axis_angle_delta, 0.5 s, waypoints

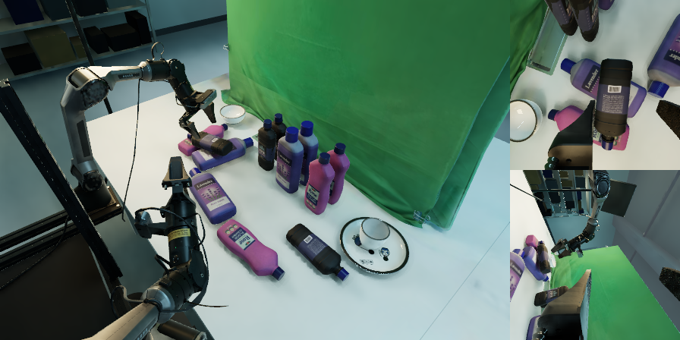R 153 -70 306, 43 86 27, -6 -27 96, 99. L 397 258 147, 22 -34 -91, -92 -38 -8, 90. Camera -8 -550 771, 45 58 -68, 79 -61 0

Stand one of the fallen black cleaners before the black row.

right position: -0.1 0.0 0.2; rotation: 0.22 0.90 -0.36 0.3
left position: 0.7 2.4 -1.0; rotation: 0.68 0.14 -0.72 2.8; gripper: 9.0
